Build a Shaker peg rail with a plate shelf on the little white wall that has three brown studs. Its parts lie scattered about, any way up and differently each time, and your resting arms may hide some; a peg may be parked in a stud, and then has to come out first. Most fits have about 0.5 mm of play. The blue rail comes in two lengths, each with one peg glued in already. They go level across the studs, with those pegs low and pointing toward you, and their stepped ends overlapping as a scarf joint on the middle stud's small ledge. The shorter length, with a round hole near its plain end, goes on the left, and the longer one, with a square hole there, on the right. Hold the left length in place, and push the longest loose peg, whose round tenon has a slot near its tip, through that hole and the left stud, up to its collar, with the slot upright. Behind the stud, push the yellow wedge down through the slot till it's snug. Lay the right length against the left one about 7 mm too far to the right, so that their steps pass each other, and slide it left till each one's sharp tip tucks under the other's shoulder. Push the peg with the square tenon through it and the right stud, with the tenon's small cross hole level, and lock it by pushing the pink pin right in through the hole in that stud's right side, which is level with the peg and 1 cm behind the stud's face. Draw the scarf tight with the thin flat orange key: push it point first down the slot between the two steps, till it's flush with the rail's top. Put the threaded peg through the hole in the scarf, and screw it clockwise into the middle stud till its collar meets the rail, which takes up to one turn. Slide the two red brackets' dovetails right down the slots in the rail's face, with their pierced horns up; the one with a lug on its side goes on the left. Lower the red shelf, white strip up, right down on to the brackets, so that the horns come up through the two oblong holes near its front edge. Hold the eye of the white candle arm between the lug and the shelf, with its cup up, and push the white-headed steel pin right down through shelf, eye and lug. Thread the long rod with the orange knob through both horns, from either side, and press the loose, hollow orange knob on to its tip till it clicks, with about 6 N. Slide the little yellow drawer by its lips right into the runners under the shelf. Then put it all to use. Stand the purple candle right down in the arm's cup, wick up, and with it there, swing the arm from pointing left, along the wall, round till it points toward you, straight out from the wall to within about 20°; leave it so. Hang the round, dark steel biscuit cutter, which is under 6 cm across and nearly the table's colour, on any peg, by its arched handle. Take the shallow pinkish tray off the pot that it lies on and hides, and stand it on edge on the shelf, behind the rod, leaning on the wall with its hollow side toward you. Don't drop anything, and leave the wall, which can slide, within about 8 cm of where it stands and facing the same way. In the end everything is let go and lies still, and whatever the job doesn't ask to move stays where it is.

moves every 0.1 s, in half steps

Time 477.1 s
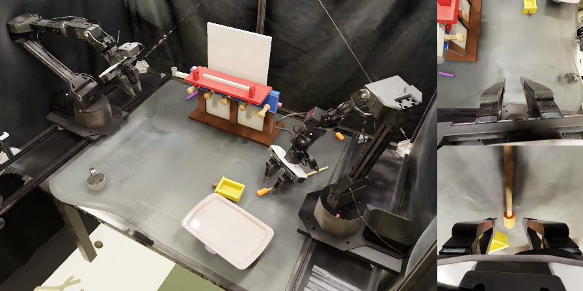C543 R537709425456587478455499589036 L430660492552582476458500409029

R494514495
R496510496
R494510497
R493514496
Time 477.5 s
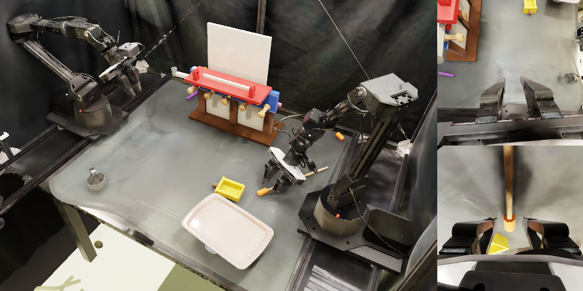C543 R536711425456587478455499589036 L430660492552582476458500409029

R494512495
R497508494
R498506496
R498506496
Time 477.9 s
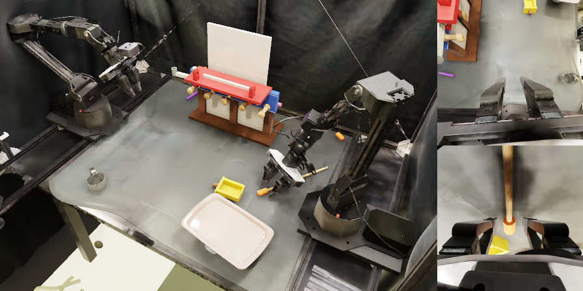C543 R535713425456587478455499589036 L430660492552582476458500409029

R499506499
R499506499
R497506497
R500500500500500500500
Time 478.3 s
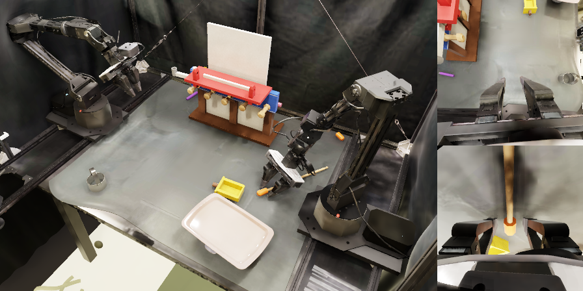C543 R535713425455587478455499589037 L429660492552582476458500409029

R500500500
hold
hold
R500500500500500500463
R500500500500500500463
